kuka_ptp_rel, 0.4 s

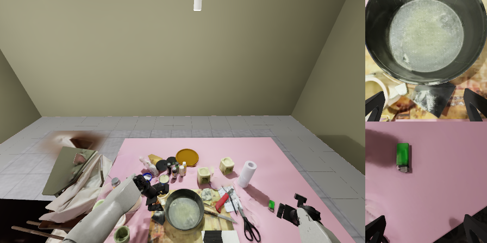R joints 7 -16 -13 91 -51 -54 -38, 498 -488 144, 38 -25 -89, -55 -83 0, 89. L joints 27 32 -42 -66 -11 7 65, 592 171 130, 1 -53 -85, -100 -1 0, 89. Torso joints -130. Base. Head 0 33. Camera 148 62 957, 84 -1 -55, -1 -100 0

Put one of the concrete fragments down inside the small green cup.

L: GRIP(89.1)
SET_base({forward 20.3, left 2.9, turn_left 0.00})
